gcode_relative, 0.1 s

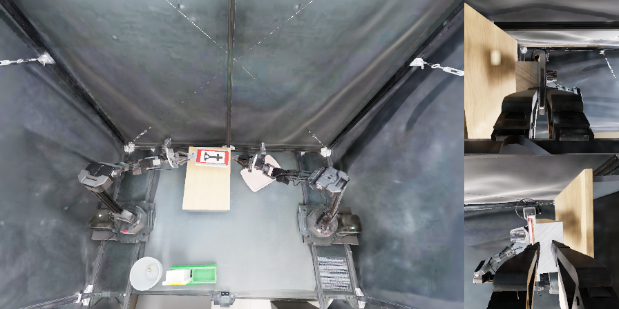R 299 -33 155, 40 92 -6, -4 -5 -100, 10. L 292 185 176, 19 -98 -1, 0 -1 100, 5. Camera -164 1 1135, 44 -2 -90, 1 -100 3

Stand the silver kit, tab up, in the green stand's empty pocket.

T1 G91 G1 X-13.2 Y-1.5 Z1.2 A-0.6 B0.5 C1.4 S52.0
T2 G91 G1 X-8.5 Y-3.0 Z7.7 A0.4 B-0.4 C-2.1 S0.0
